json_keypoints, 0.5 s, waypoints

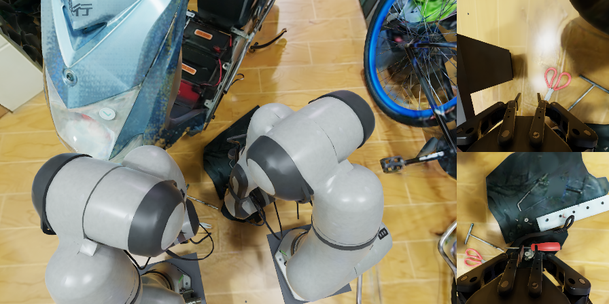R 288 -122 129, -2 0 -100, -13 -99 0, 30. L 152 141 131, -33 2 -95, 94 -8 -33, 40. Camera 87 -4 1212, 30 -7 -95, -23 -97 0
{"right": {"points": [289.9, -121.7, 248.7, 291.0, -97.2, 128.7, 284.7, -146.3, 128.8]}, "left": {"points": [191.5, 137.7, 244.8, 180.6, 138.1, 121.6, 124.2, 142.9, 141.2]}}

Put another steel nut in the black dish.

{"right": {"points": [463.2, -191.6, 214.3, 465.2, -165.8, 94.5, 471.3, -215.4, 94.4]}, "left": {"points": [191.5, 137.7, 244.8, 180.7, 138.1, 121.5, 124.0, 143.0, 141.3]}}
